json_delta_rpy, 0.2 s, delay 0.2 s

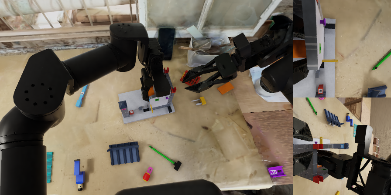R 436 -148 190, -15 86 -49, 99 17 1, 24. L 442 -35 67, -24 -4 -97, -17 99 0, 38. Camera 164 16 718, 40 -3 -91, -7 -100 0

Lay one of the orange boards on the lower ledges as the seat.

{"left": {"position": {"x": -0.7, "y": 0.6, "z": -0.2}, "rotation": {"roll": 0.0, "pitch": -0.4, "yaw": 0.0}, "grip": 0.53}}
